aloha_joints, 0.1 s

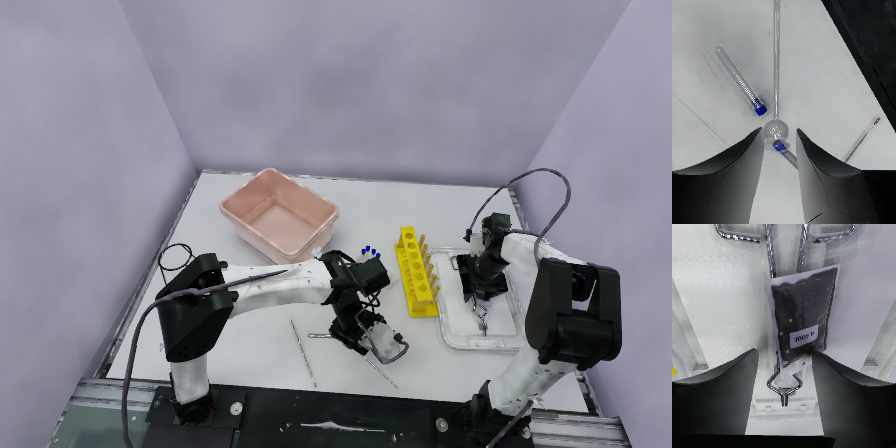R joints -6 100 62 -41 2 -10, 305 -348 34, 18 -5 -98, 7 -100 6, 51. L joints -60 106 76 -49 26 65, 149 -31 67, -29 -36 -89, -80 60 2, 30. Camera -130 -2 835, 63 4 -78, 7 -100 0
[-1.042, 1.852, 1.325, -0.863, 0.449, 1.143, 0.33, -0.099, 1.753, 1.084, -0.718, 0.035, -0.180, 0.56]

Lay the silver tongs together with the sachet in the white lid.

[-1.084, 1.909, 1.312, -0.773, 0.442, 1.097, 0.32, -0.099, 1.661, 1.081, -0.732, 0.025, -0.181, 0.56]
